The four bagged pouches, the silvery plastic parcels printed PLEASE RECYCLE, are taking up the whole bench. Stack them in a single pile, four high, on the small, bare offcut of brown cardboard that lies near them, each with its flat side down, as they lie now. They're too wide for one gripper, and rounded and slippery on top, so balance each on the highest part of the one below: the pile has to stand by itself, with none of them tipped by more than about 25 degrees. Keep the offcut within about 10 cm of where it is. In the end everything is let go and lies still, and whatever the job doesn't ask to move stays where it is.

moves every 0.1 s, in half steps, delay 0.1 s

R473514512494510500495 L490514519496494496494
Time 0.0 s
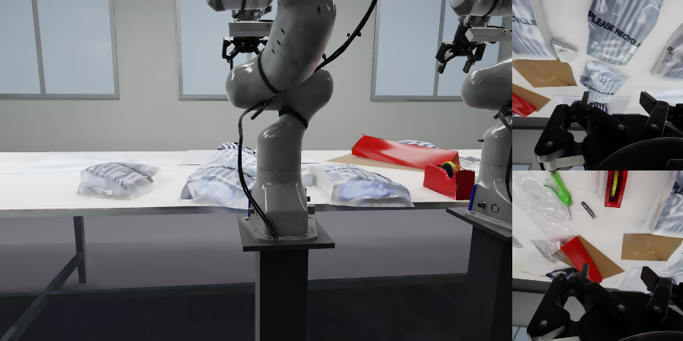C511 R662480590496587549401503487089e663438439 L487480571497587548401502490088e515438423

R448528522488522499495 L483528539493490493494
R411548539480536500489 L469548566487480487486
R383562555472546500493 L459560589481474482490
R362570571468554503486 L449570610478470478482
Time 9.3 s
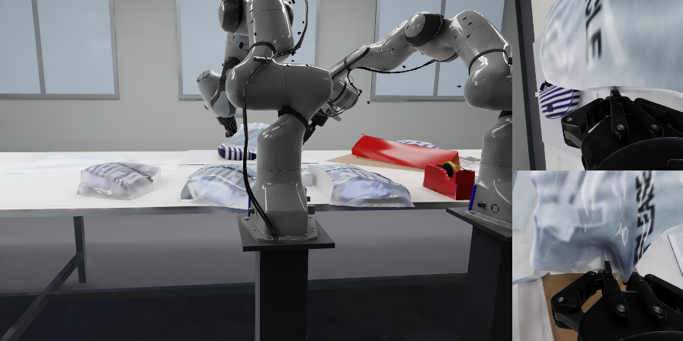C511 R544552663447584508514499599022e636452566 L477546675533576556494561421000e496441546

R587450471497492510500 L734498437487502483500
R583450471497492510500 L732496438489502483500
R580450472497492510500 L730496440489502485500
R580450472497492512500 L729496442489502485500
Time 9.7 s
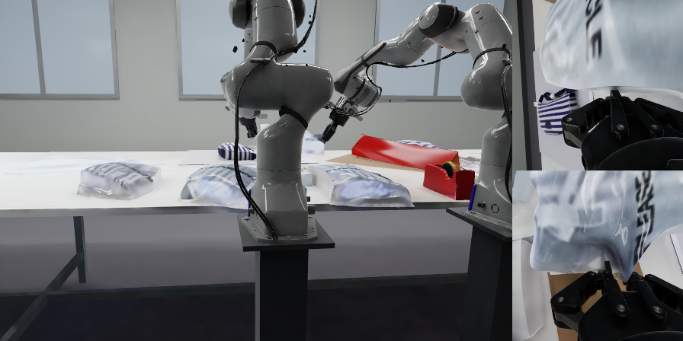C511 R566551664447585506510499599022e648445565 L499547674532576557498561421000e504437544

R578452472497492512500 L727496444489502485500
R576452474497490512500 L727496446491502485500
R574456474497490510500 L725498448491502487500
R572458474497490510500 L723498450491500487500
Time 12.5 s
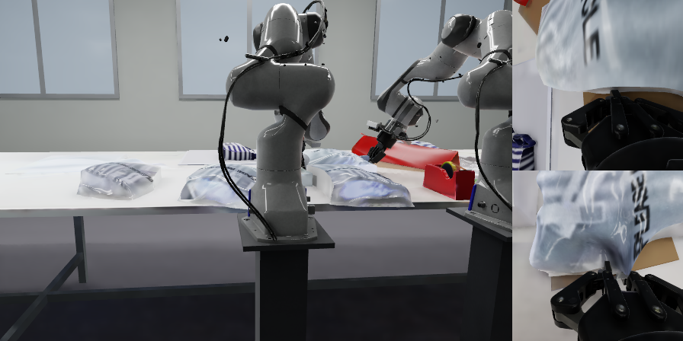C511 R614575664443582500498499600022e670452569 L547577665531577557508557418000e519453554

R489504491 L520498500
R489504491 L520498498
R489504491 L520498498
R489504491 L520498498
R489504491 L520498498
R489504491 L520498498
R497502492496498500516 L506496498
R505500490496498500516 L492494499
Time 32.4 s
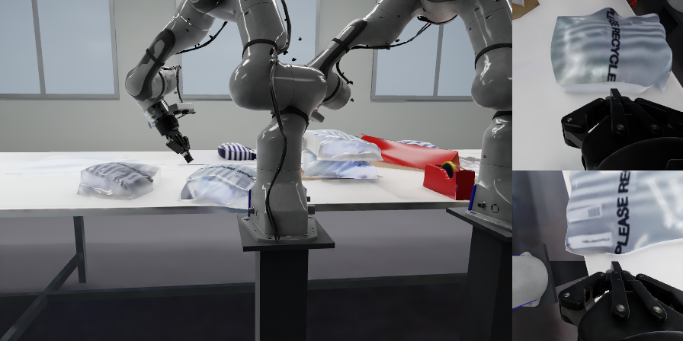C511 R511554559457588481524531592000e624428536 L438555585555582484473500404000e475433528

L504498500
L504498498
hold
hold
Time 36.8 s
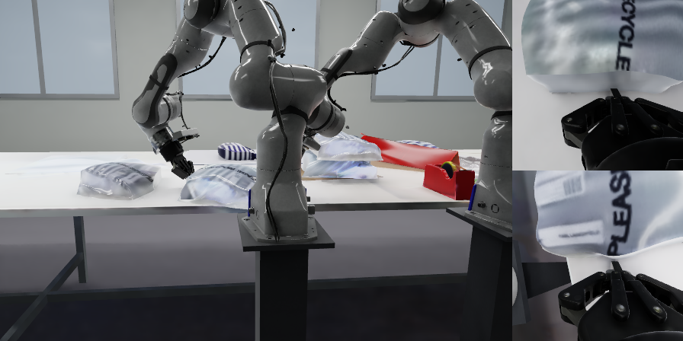C511 R508576559457588481523531592000e614442545 L443577583557581484473500404000e471442535

R436508519 L562500475500498506500
R434494523 L566488473
R430482524500506504500 L573476470
R432458527502506506500 L575454470494500496500
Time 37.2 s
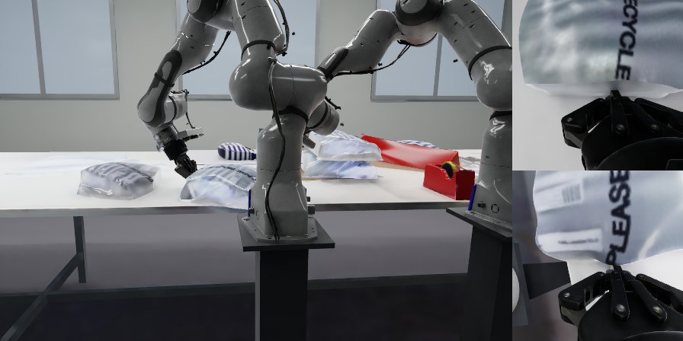C511 R506576560460589479522532592000e611442543 L444576583553584486473501404000e474438533

R435436529503506508500 L575438468493498493500
R452406544505504510500 L590416477491498491500
R469380558507502511500 L606400484489496489500
R496368578507502511500 L629394498489496489500
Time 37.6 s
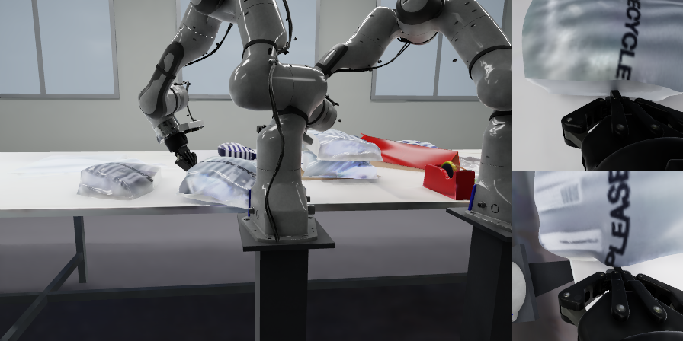C511 R505574560462589477522533592000e611442542 L444570584551585489475503403000e476434530

R519362594507500511500 L650396508487496489500
R538370603509500513500 L667406515485496487500
R545376608509500513500 L675416520485496485500
R548382606509500515500 L677426522485496485500
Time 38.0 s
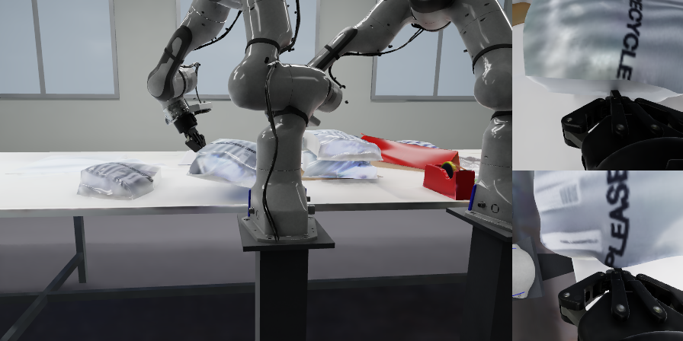C511 R515559570464590475520534592000e621432540 L453553593550586492478504402000e484426524

R544386604507500515500 L675430522487496485500
R540386602507500517500 L673430522487496485500
R536386601509500517500 L673428524487496485500
R534386601509500517500 L670428526487496485500
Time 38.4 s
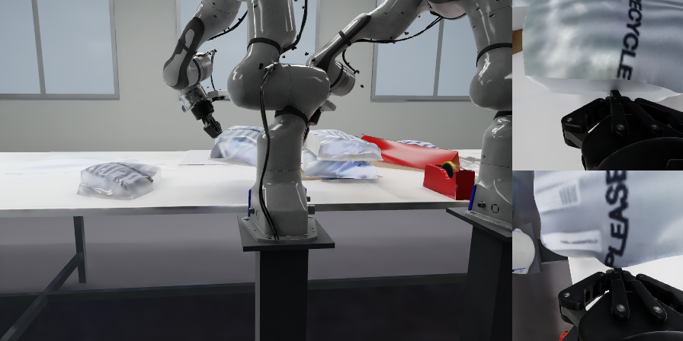C511 R530547583465590473516534593000e631426537 L467542603551586494482504402000e490422521

R532386603509500517500 L670428528487498485500
R530388603509500517500 L670428532487498487500
R528388605509500517500 L668426536487498487500
R525392608507500517500 L665430539487498487500
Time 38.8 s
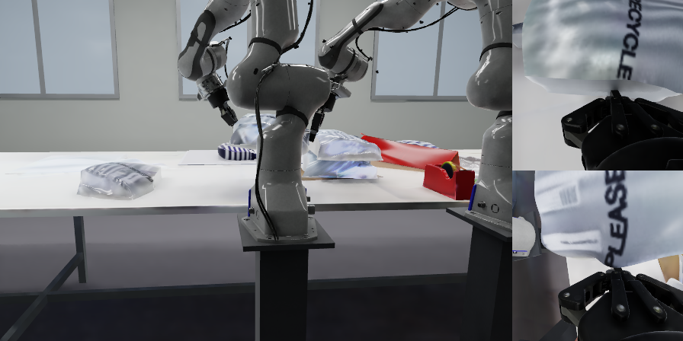C511 R545536594466590473513534593000e638421534 L482531612552585496486504401000e494420518

R525396610507498517500 L667434544487498487500
R527408615507498515500 L669444548487498487500
R531420617507496515500 L672454552487498489500
R533436619507496513500 L676468556489498489500
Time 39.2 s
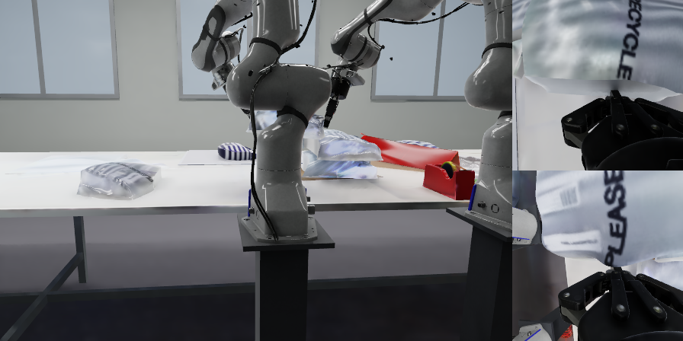C511 R558526605465589472511534593000e643420532 L494522621553585498489504401000e498419518

R534448621507496513500 L680480563489498489500
R534466625507496513500 L679498569489498489500
R532482627505496512500 L678512577489496489500
R530496629505496514500 L678520581491496491500
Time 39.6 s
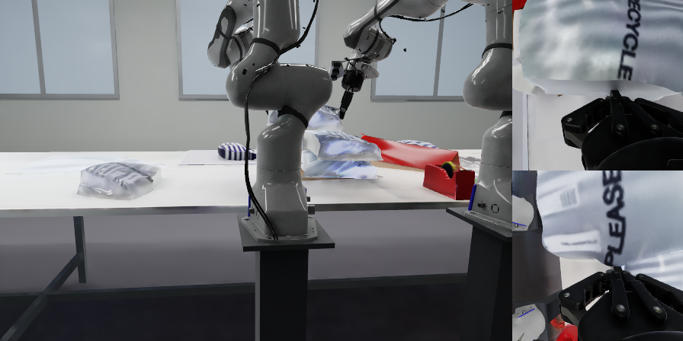C511 R577518620466590472508533594000e647420535 L512516632554584499492503400000e501421521

R530504629503496514500 L678524585491496491500
R530506629503494514500 L680524587493496491500
R530506629503494512500 L679522589493496491500
R524508622503494512500 L674522586495496492500
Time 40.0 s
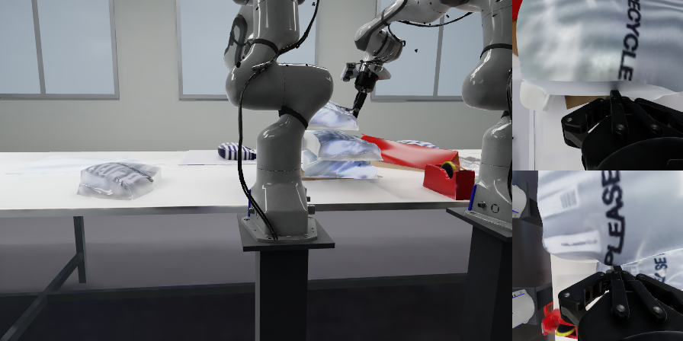C511 R593519634466590471505532595000e650425544 L527518643554584499495502400000e504425529

R517510618503494512500 L670524582495494490500
R504518605501494512500 L657530573495496490500
R492526594501496512500 L645538564495496492500
R478536574501496512500 L622546550495498492500
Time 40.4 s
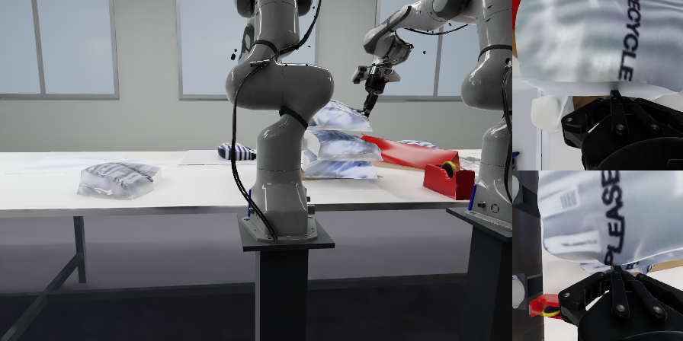C511 R607521647467590470502532595000e653431553 L541520654554584500498502400000e507431538

R467544560503498512500 L605552539495498492500
R461542541503500512500 L580552525497500492500
R461540531503500512500 L561546517497500492500
R464534525503500512500 L549540514499500492500
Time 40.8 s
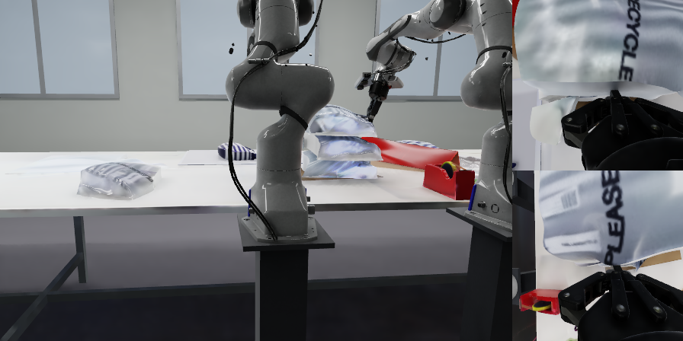C511 R612527652467589469501533594000e654437558 L546526658554584500499500400000e508436543

R470532524505502510500 L541534515501500492500
R478524524505502510500 L531524517503500492500
R486518523505504510500 L519514518502500494500
R484516521505504510500 L519510516502500494500
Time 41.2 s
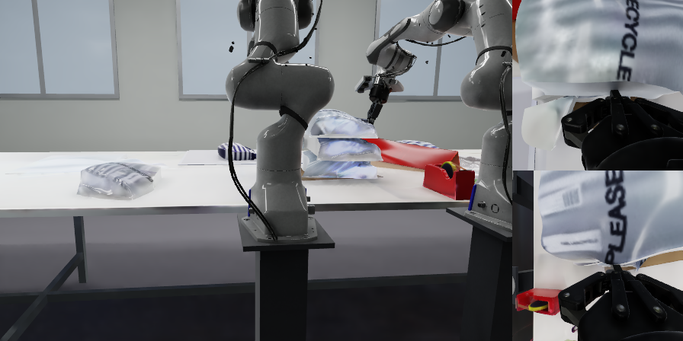C511 R613530652467589468499533594000e654438560 L546531658555583498499498400000e508438545

R484516521505504508500 L519508516
R482516519505504508500 L519508516
R482518519504504506500 L519508516
R482518519504504506500 L519508516
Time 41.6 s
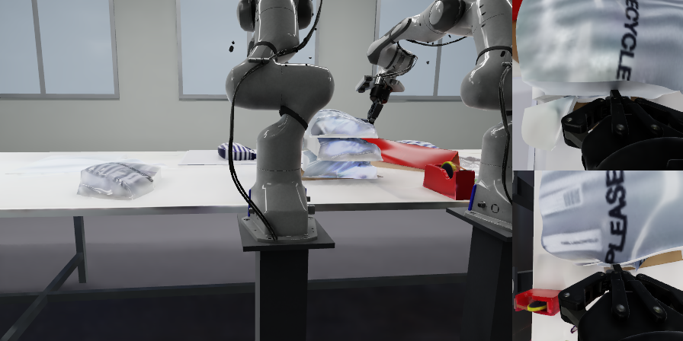C511 R613530653466589469499533594000e655438560 L546531658556583498500498400000e508438545

R482518519504504506500 L519508516
R483516517504504506500 L517508513
R483514513502502506500 L517510509
R483510507 L516510505
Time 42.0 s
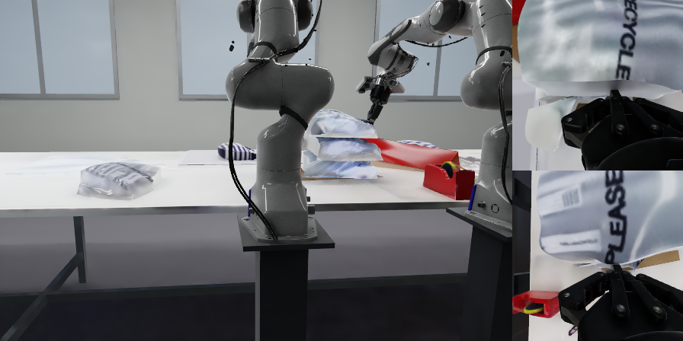C511 R613531654464588470500532595000e655439560 L547531660557582499500499400000e508439546

R484506505 L516508501
R484502503 L514506499
R484502503 L514506499
R484502503 L514506497
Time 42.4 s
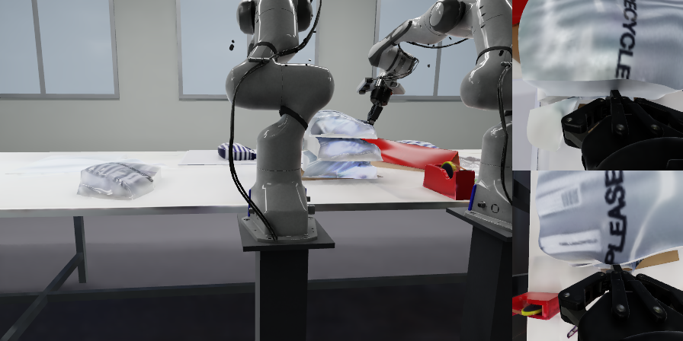C511 R613532655463588470500532595000e656439561 L547532660557582499499499400000e508440546

R484502503 L514506497
R484500503 L514506497
R484500503 L514506497
R484500503 L514506497
R482500503 L514506497
R484500503 L514506497
R484500503 L514506497
R498498500 L506504498
R512496499 L500502498
R526496498 L486500501
R538496497 L472500500
R535492495 L460496501
R533488493 L452490500
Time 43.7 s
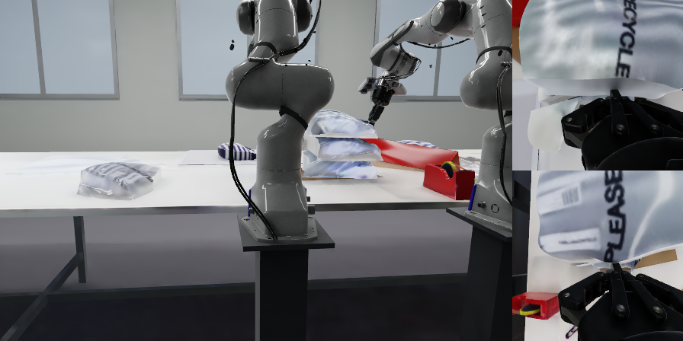C511 R615532655461588471499531595000e656439561 L547532661558582500499500400000e507440546

R535458489 L427494488502500504500
R537426487 L406498474504500506500
R547388486 L377504458507498509500
R554360480496498494500 L356508442509496511500
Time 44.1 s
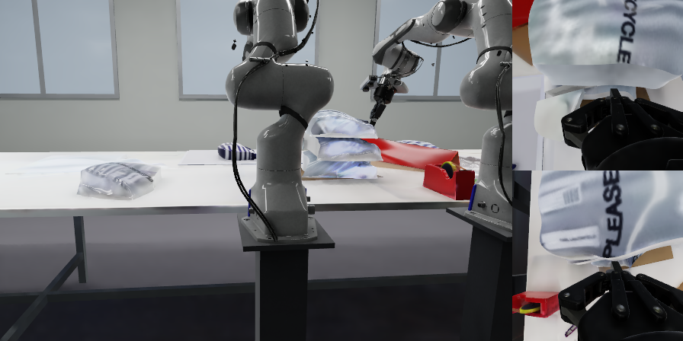C511 R616528657460587472499530595000e657438560 L540531662558581501499502400000e505440546

R560334477500498496500 L331510426511494513500
R564320475504498496500 L314508415515492515500
R511344459508498499500 L305508406515492515500
R459374440510498499500 L301508400517490517500
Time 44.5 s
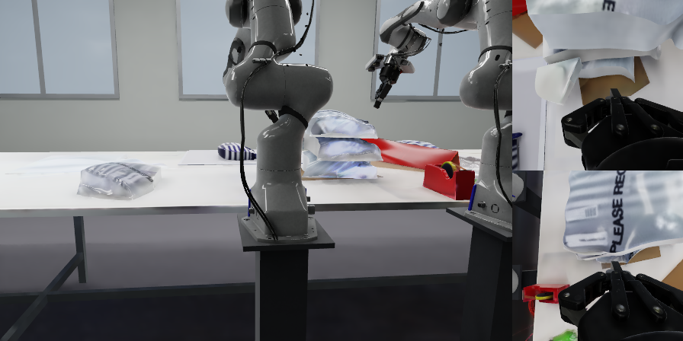C511 R621506657459588475497526596000e658433555 L519534657556583507501508400000e500436542

R400436424510496499500 L302510398517490517500
R367488411508496497500 L306510396517490515500
R353524410510500497500 L308510396517492515500
R353538410512502497500 L310510398517492515500
